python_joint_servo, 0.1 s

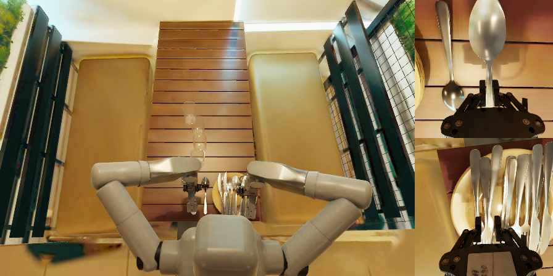R joints 121 41 -131 -123 11 -19 63, 247 -135 106, -17 1 -99, 3 100 0, 18. L joints -107 35 126 -116 -5 -14 -62, 265 120 54, -17 -1 -98, -9 100 0, 10. Camera 68 54 1231, 39 0 -92, 4 -100 1
right.servo_j([2.106, 0.709, -2.281, -2.150, 0.194, -0.333, 1.092])
right.gripper.move(0.018)
left.servo_j([-1.874, 0.609, 2.207, -2.029, -0.090, -0.246, -1.089])
left.gripper.move(0.010)

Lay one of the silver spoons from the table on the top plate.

right.servo_j([2.114, 0.732, -2.291, -2.132, 0.186, -0.373, 1.102])
right.gripper.move(0.017)
left.servo_j([-1.876, 0.609, 2.202, -2.027, -0.132, -0.203, -1.094])
left.gripper.move(0.000)
